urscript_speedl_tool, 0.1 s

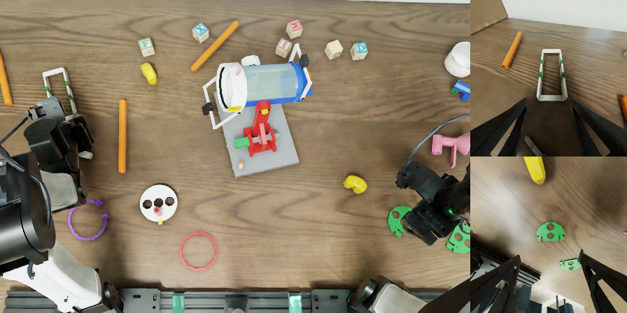R 399 759 137, 0 100 0, 74 0 67, 85. L -357 820 350, -32 52 79, 93 3 36, 64. Camera 856, 3 95 32, 100 -4 0

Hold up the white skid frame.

speedl(in_tool([0.000, 0.000, 0.000, 0.00, 0.00, 0.00]), a=5) # right
rq_move(37) # right
speedl(in_tool([-0.007, -0.002, 0.063, 0.02, -0.04, 0.00]), a=5) # left
rq_move(92) # left
